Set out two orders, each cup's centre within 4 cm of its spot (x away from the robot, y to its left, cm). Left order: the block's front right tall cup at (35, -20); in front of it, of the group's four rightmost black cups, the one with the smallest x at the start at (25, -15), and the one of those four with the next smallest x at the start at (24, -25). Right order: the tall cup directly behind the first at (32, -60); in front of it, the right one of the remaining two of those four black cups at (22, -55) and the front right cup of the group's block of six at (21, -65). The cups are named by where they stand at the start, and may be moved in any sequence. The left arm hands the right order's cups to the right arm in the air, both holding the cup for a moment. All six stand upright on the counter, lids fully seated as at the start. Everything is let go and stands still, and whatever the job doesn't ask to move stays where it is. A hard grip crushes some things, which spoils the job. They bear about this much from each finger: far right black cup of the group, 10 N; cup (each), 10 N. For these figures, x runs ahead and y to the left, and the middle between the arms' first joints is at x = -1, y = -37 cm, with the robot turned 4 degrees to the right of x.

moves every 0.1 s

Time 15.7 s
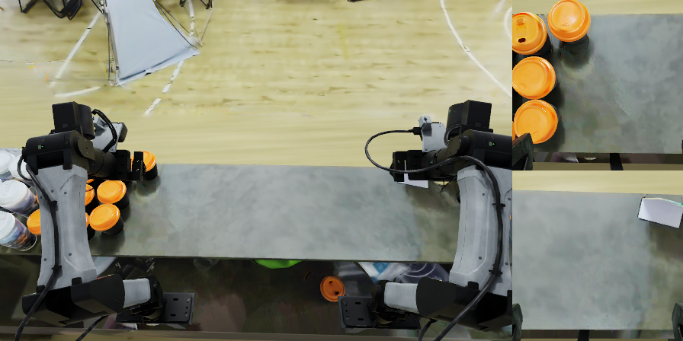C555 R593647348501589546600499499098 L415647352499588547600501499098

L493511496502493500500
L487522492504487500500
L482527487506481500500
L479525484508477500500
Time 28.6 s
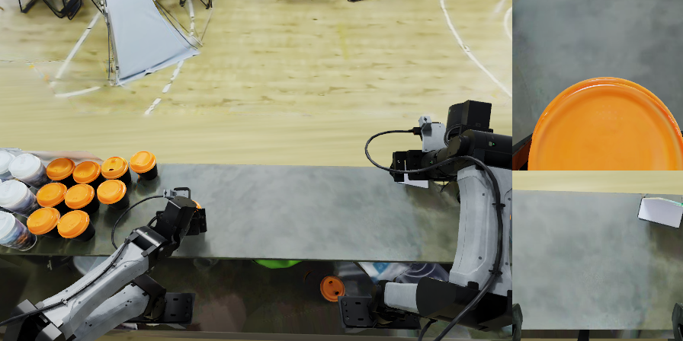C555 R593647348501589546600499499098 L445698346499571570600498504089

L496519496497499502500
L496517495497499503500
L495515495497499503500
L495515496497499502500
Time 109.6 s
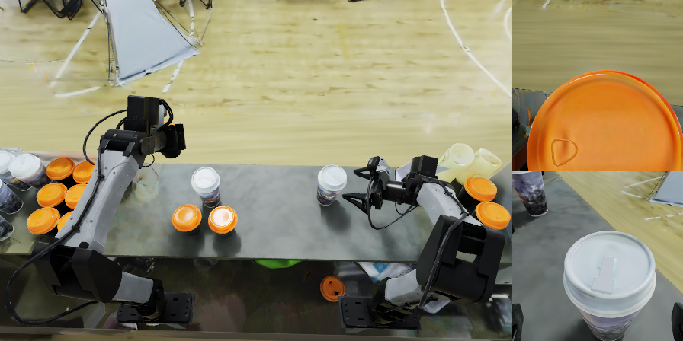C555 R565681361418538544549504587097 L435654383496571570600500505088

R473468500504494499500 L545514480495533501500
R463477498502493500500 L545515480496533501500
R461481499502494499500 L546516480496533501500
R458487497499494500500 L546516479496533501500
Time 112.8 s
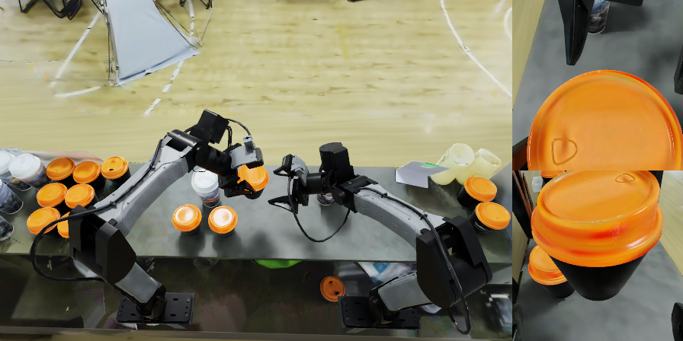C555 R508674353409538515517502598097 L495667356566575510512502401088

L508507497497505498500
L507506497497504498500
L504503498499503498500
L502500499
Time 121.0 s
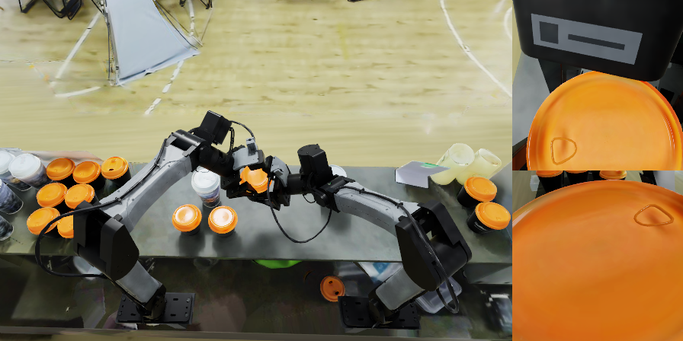C555 R496677355409538515517502599075 L497669356567574505508500400090

L500501500499500500510
L501500500500500500506
R501508500
R501511500
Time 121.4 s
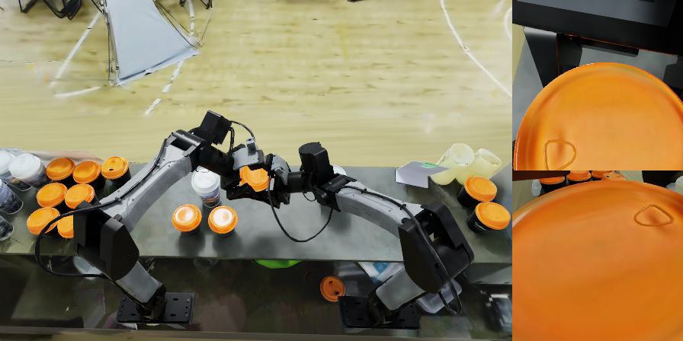C555 R495675355408537515516500599075 L497669356567574505508500400097

R501510500
R501510500 L497498500
R501510500 L495495500
R501510500 L490488499
R501510500 L486481500
R510510490498503499500 L482467503503500498500
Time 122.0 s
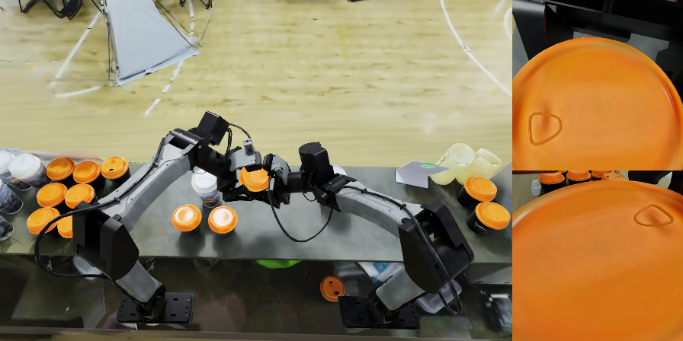C555 R496675355408537515517500599075 L493669354565576502509495401097

R519511479498505499500 L481455504505501496500
R527509474498506499500 L478456503506498495500
R529497476502507501500 L475462501507496495500
R529497481502507502500 L469476497505490496500
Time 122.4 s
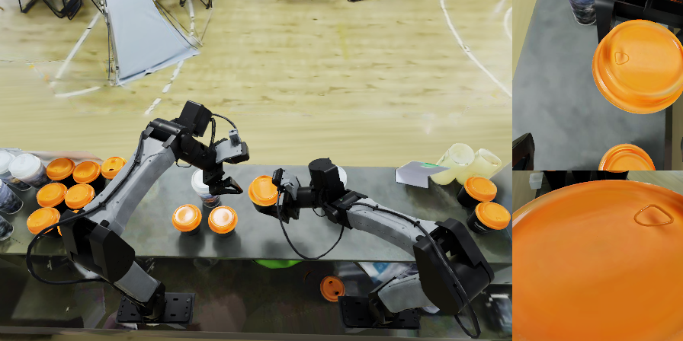C555 R503680346410539518520502598075 L485660354565576506513496401097

R532504485501508501500 L465485495505485497500
R534510490500509500500 L462497492503481498500
R534512491500508500500 L460505493500478499500
R535513494501508501500 L458509494499476500500
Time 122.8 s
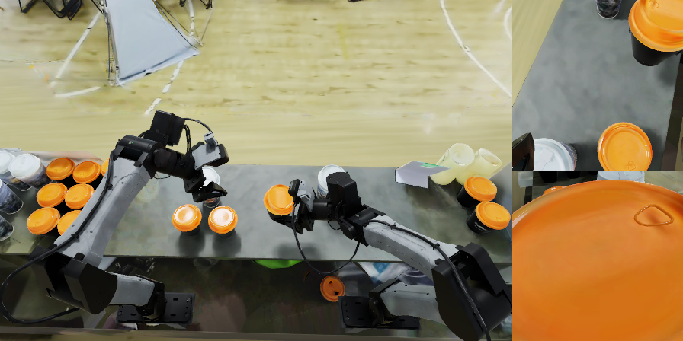C555 R514684342412539526529502596075 L473658351565573521531500405097

R535515495501507501500 L458510495499475500500
R535517496501506501500 L458510495499475500500
R534518496502504501500 L457510496499475500500
R533519497502504501500 L457511496499475500500
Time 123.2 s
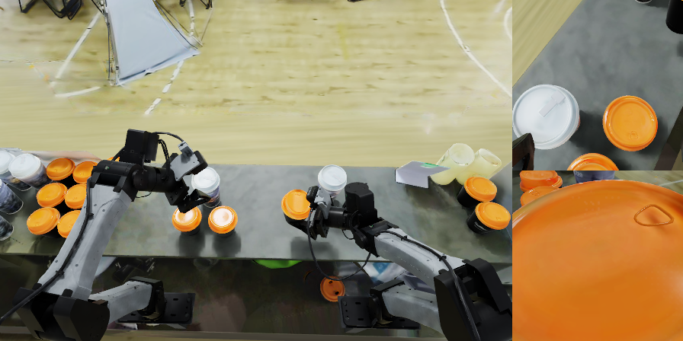C555 R526692342415540534539503592075 L459662348558573536553500415097

R533520496502503501500 L457511496499476500500
R532520496502502501500 L457510495499476500500
R532520496503502501500 L457510496499476500500
R528522495503501501500 L458511495500476500500
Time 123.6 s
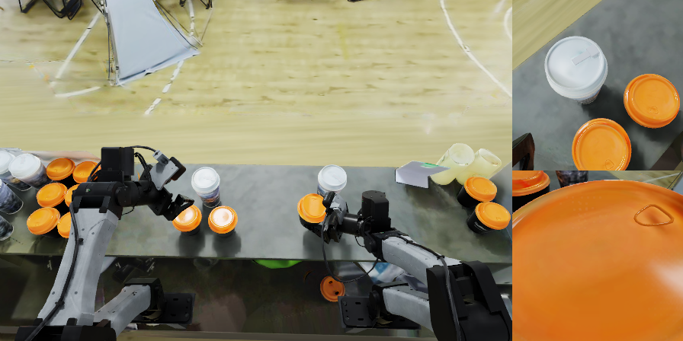C555 R538699343418539542546503589075 L446665346547573549573500431097

R524525494502500501500 L458512495500476500500
R516528494 L458511494500476500500
R509529494501498502500 L457511495499476500500
R503527493500497502500 L457511495499477500500
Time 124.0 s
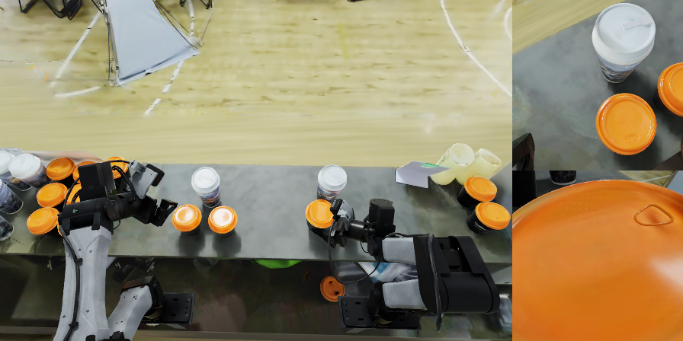C555 R544709343419538544548500588075 L432668343533573560588500452097

R501524492499498502500 L458512494499477500500
R500514493 L458512493499478501500
R500507494 L458512492500478501500
R501502495 L457512493500478501500
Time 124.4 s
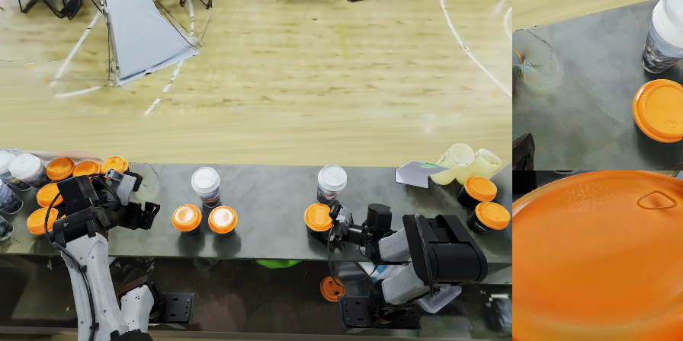C555 R544713342418538543547501588075 L418672341517574566597499476097

R501500497 L458512492500478500500
R501500497 L458511492500478500500
R500500497 L459511492500478500500
R500501497 L459511492499478500500
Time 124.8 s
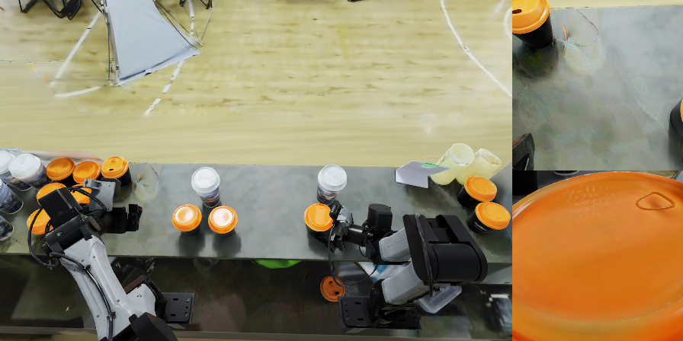C555 R544713342418537543547501588075 L405675338501573568600500499097

R500501497 L458512491499477500500
R500501498 L457513490499476500500
L457514489499476499500
L457515488498476498500
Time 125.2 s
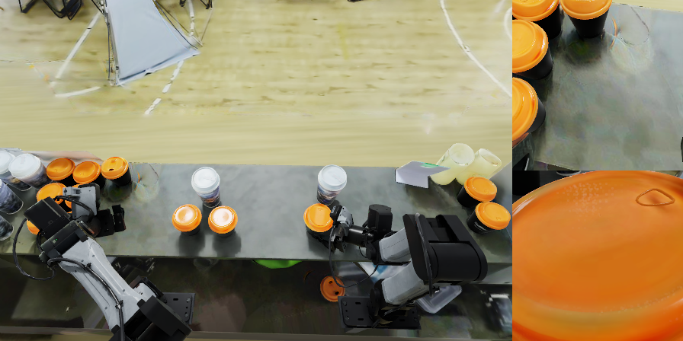C555 R544713341417537543546502589075 L391677335483571568597502523097

L457516488498476497500
L457517488498475497500
L459516487498475497500
L471513489498481497500
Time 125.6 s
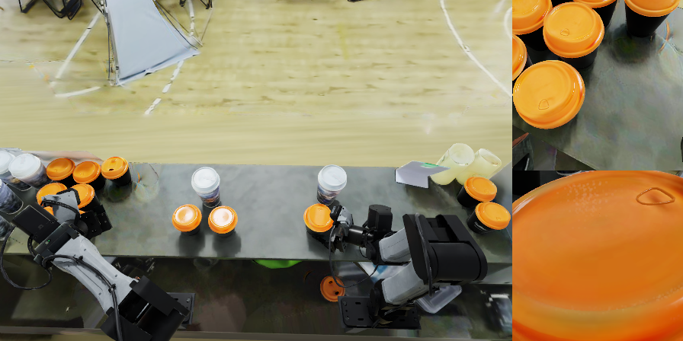C555 R544713341417537542546502589075 L378681333469572562590501544097

L474513490498483498500
L474512492499485499500
L474513492499485498500
L482512492498488497500
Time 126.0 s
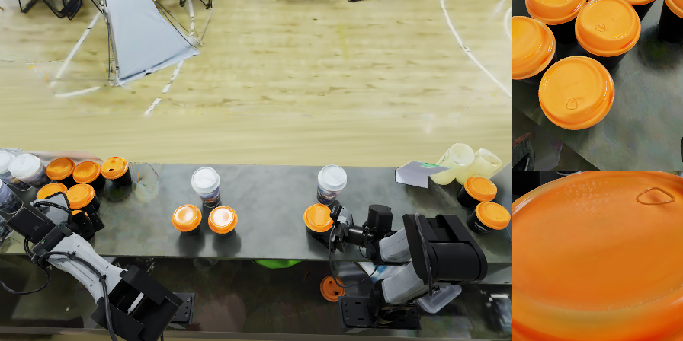C555 R544713341417537542546502589075 L371684332463573558584500554097

L485512495498490498500
L486511497499491499500
L487512497499492499500
L490512497498493498500
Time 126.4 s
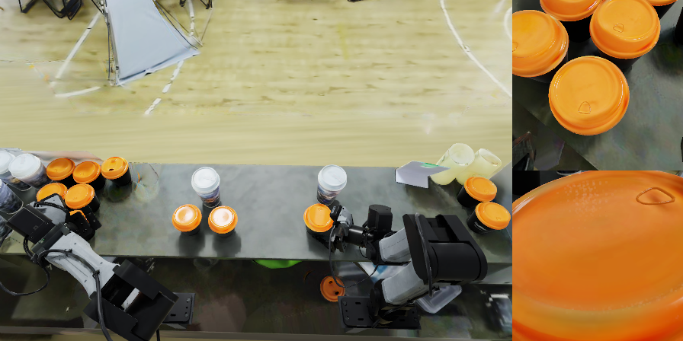C555 R544713341417537542546502589075 L368686332459573555581500559097

L490511498499494499500
L490510498499494499500
L491510498499495499500
L493509498499495499500
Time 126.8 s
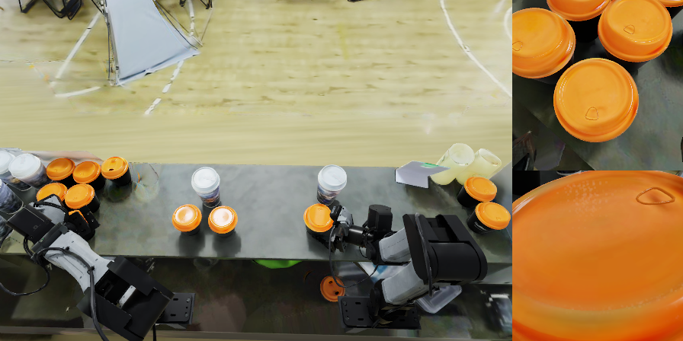C555 R544713341417537542546502589075 L365688332458573554579500561097

L495508497499496499500
L496506497498496499500
L497505497499497499500
L496504497499497499500
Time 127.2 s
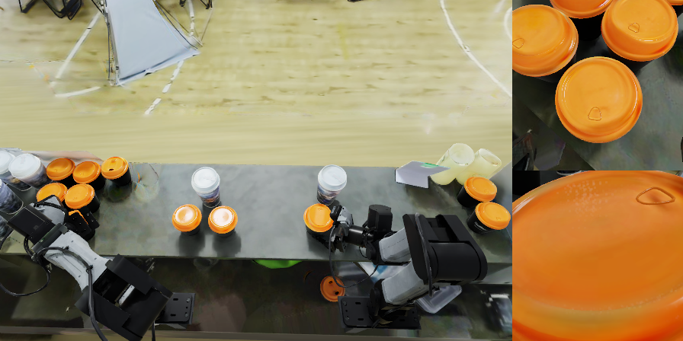C555 R544713341417537542546502589075 L365689332457573553578500562097

L497504498
L497504498
L498502498
L499502499
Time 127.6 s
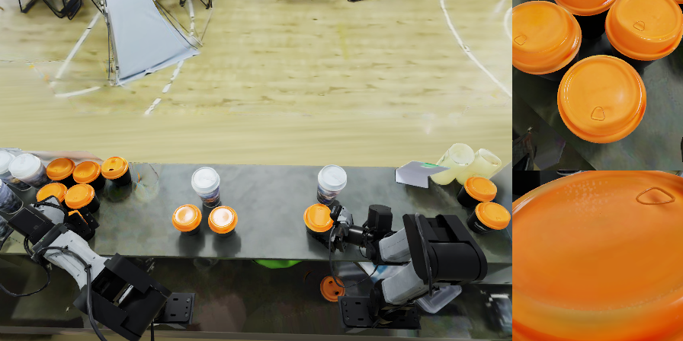C555 R544713341417537542546502589075 L364689332457574552577500564097

hold
hold
hold
hold
hold
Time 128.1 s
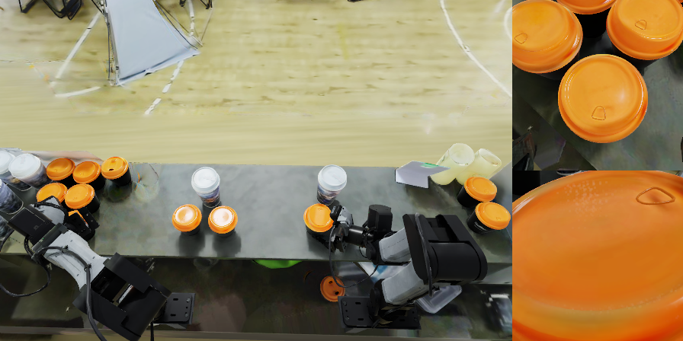C555 R544713341417537542546502589075 L364690332457574552577500564097

R500500500499500500524 L497513504
R500500500500500500524 L494527509500499500500
R503498499500500500511 L494536511
R506497497 L495535512498499497500
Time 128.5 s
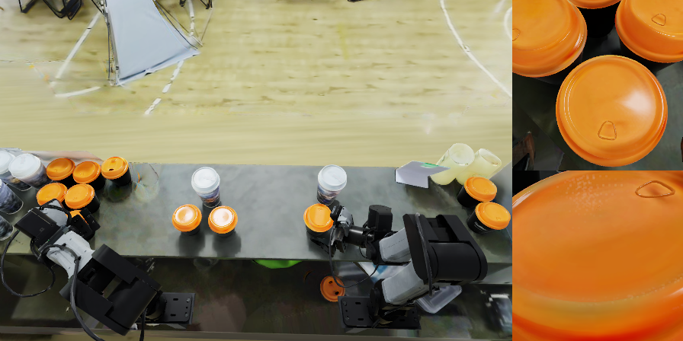C555 R545714341418538542547504588097 L361698334455573552576500566097

R506495498 L498521510
R509489497504498500500 L497511511
R512488494504498500500 L494503513
R511484498507497500500 L493501514
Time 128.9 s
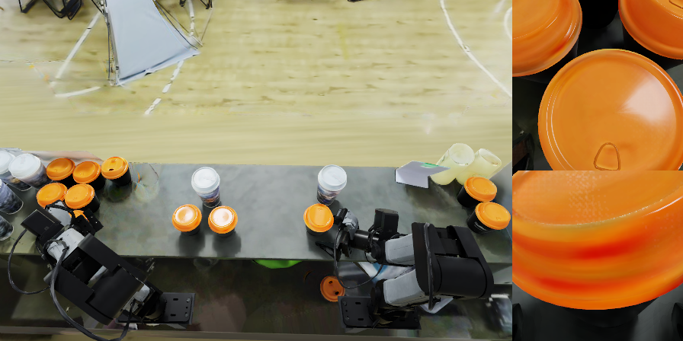C555 R549715337419541542549510587097 L360704336457575550575499566097

R509481502510496500500 L493495513
R508482503510496500500 L492488513502501503500
R507482504510496500500 L491485513502501504500
R507483504510497499500 L491485513502501504500
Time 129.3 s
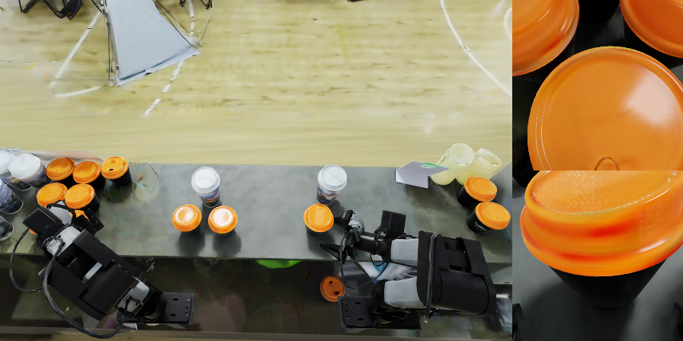C555 R551713335418540541548509587097 L359706337458576549575499566097

R507483505509497499500 L492487512502501504500
R507484505509497500500 L492487512502501503500
R507484506509497500500 L493487512502501503500
R505485506509497500500 L493487512502501503500
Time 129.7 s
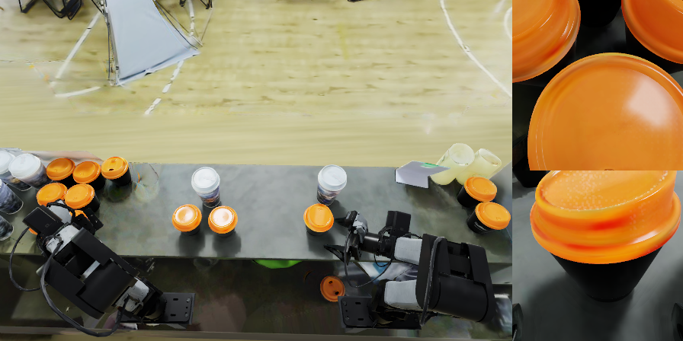C555 R554712334418540541548509587097 L358706337457576548574499567097

R502486507509497499500 L494486511502502503500
R501487508508498500500 L494486511503502503500
R501488508506498500500 L494486511503502503500
R501489507505498500500 L494486510503502503500
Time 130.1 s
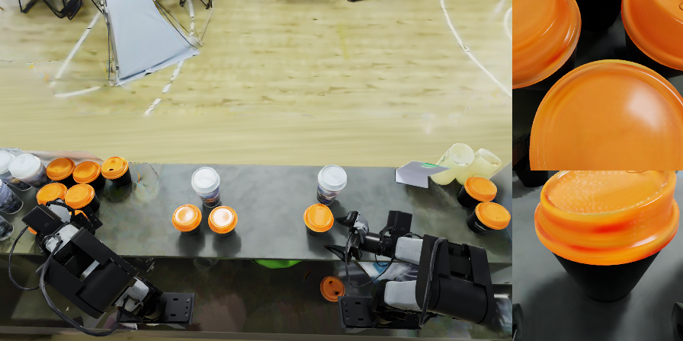C555 R554711335418539541547506588097 L357705338456575549574500567097

R501489507505499500500 L496489509502502503500
R501491506505499500500 L499494506
R500495503 L500497503
R500497502
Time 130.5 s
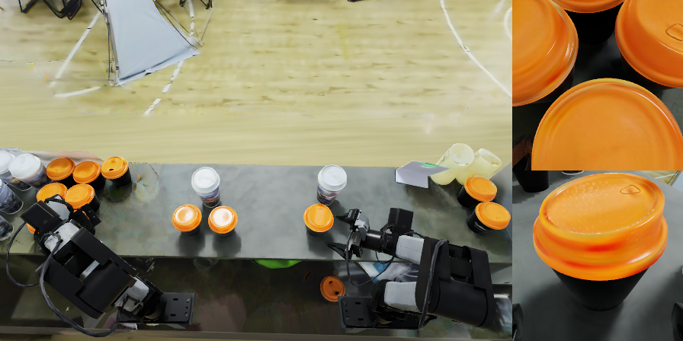C555 R554709336417537542546502589097 L357703340456574551575500566097

hold
hold
hold
hold
L501500500500500500490
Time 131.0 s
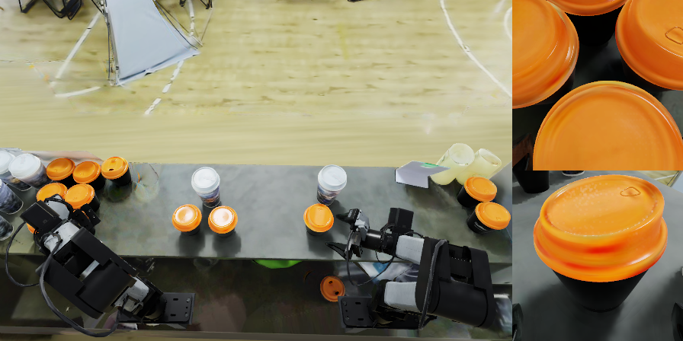C555 R554709336417537542546502589097 L357702340455574551575500566095

L501500500500500500490
L500500500500500500494
hold
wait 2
L501494499
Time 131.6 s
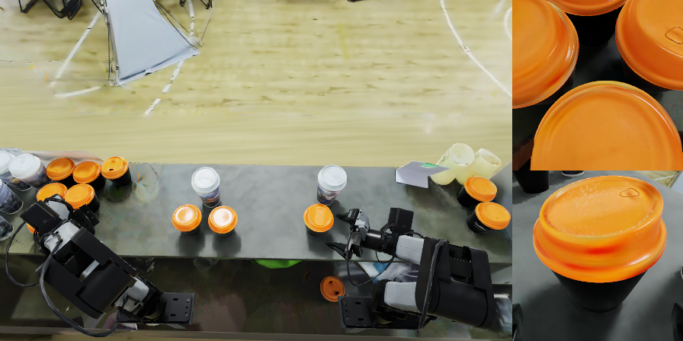C555 R554709336417537542546502589097 L357702340455574551575500566089

L502488499
L502474498
L501461498
L499464501502500503500
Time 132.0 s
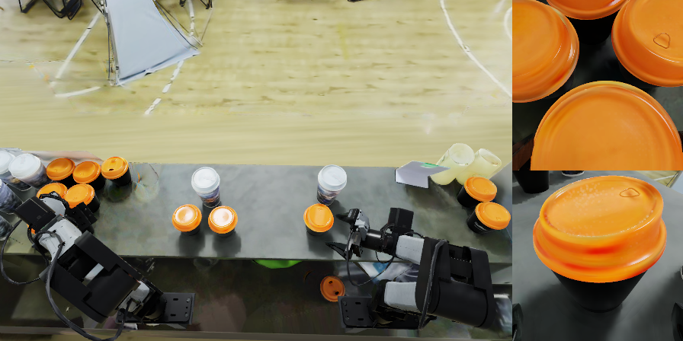C555 R554709336417537542546502589097 L358696339457575550575500566089

L498477501503500503500
L500493499
L502498498
L502499498
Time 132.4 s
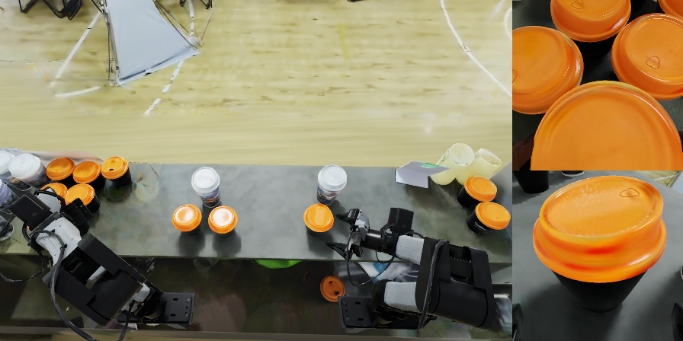C555 R554709336417537542546502589097 L357693340456574551575500566089

L502499498
L501498498
L501498498
L501498499
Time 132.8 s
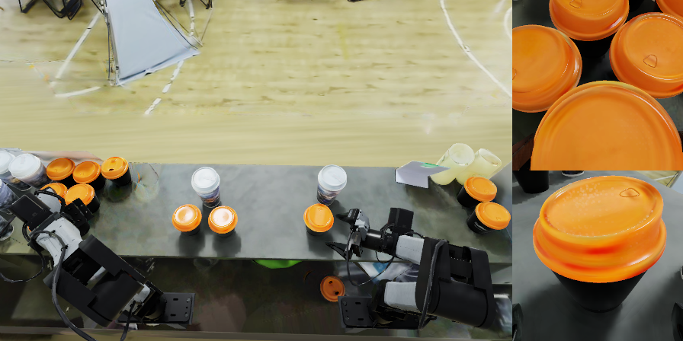C555 R554709336417537542546502589097 L357692340456574551576500565089

hold
hold
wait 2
L514497500499506500500
L529493500499513500500
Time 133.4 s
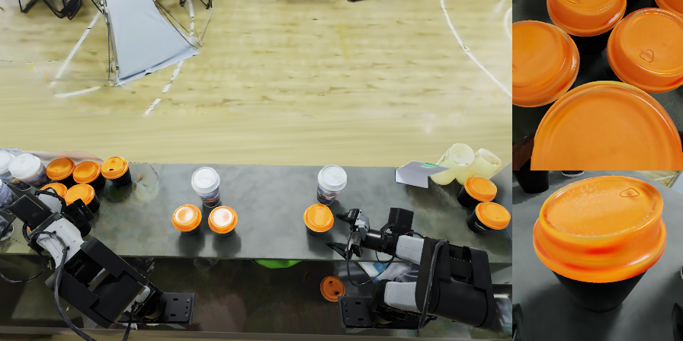C555 R554709336417537542546502589097 L360692339458575551577499564089

L538488501501518501500
L543489503501521502500
L546495503500522500500
L547499503499523499500
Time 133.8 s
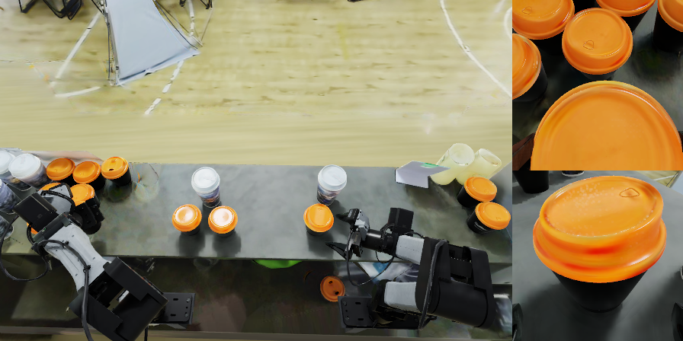C555 R554709336417537542546502589097 L372685339467573560587500549089

L547499503499523499500
L547498503499523500500
L546496503499523500500
L545495502500523500500
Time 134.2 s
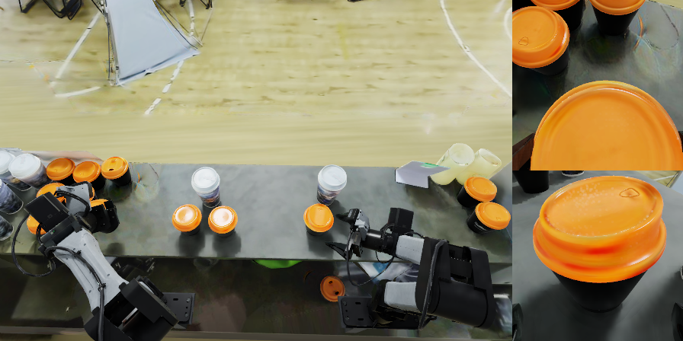C555 R554709336417537542546502589097 L387683339481574564596499528089

L544493503500523500500
L543489504501523501500
L543486505502523501500
L541483505503522502500
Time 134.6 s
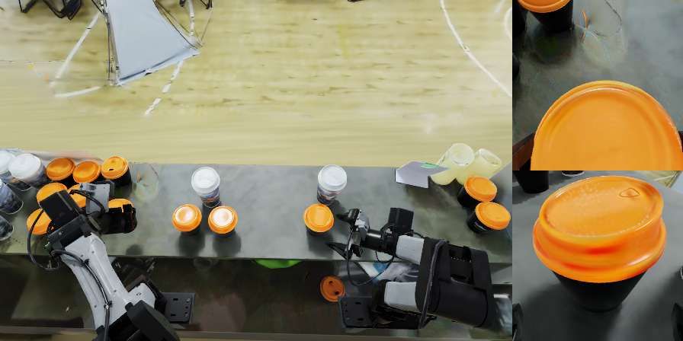C555 R554709336417537542546502589097 L402680339498575566600498505089

R501486500 L541483505503522502500
R501473500 L541484505502521501500
R502462502 L542485505502521501500
R502460503 L541486504501520500500
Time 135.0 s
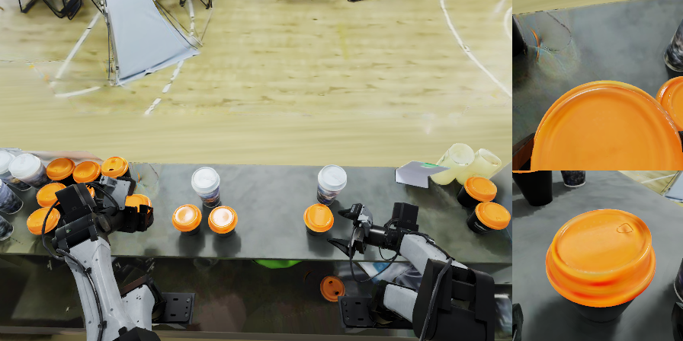C555 R554700336417538542546503589097 L416676340513574566598500482089

R498463503502499500500 L541486504501520500500
R494466504 L540487504501519500500
R487470505500497501500 L540489504501519500500
R480473504497496502500 L540490504500518500500
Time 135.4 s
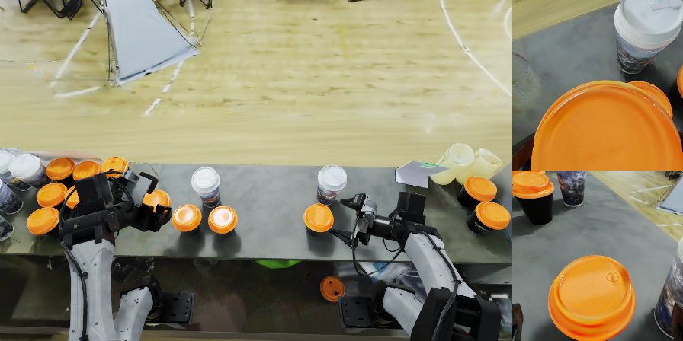C555 R552688338417536542544497590097 L431672341528573562590501457089

R474477506494495502500 L539491505499517499500
R471479509494495501500 L538492506498515500500
R469481511494495501500 L537496508497515500500
R468484512493496501500 L537496509498515500500
